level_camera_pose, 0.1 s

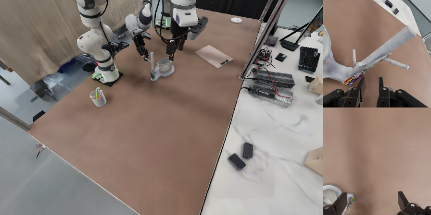R 58 415 609, -6 100 4, -52 0 -85, 88. L -134 698 979, 37 57 -74, -40 -62 -68, 26. Camera 868, -2 81 59, 100 2 0
R515604402494600504448500415088 L466675495537557426460438432026

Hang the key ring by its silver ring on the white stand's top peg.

L461664507537558428460439431066
